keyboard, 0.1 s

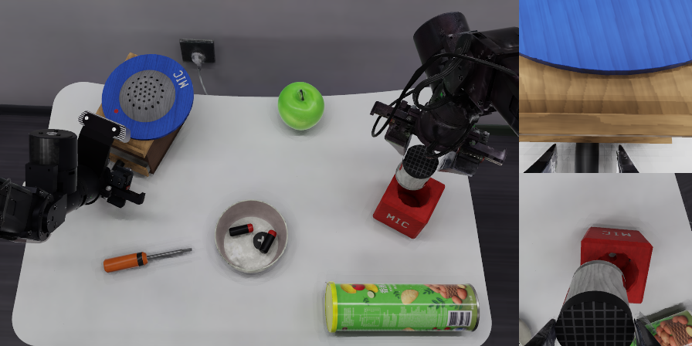R 237 695 360, 2 100 7, 90 1 -43, 48. L -218 836 411, 28 73 63, 91 0 -41, 35. Camera 865, 2 90 43, 100 -2 0

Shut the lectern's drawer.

R> d1 f1 x10 L> w1
